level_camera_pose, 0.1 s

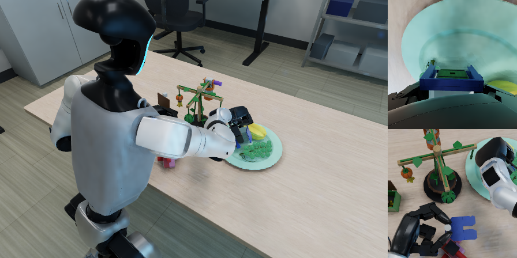R 174 638 643, 36 87 -34, 22 28 93, 47, tips -36 55 134, -38 110 127, -59 42 53. L -69 551 600, 80 -4 -60, 60 1 80, 12, tips 23 74 117, 24 95 119, 54 44 49. Camera 694, 0 68 73, 100 0 0
R544659411536587466522528593047t500500500i500500500m500500500 L483638400580496440560501580012t500500500i500500500m500500500

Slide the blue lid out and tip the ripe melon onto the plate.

R545657411548580464528525593000i500501500 L483638400580496440560501580000
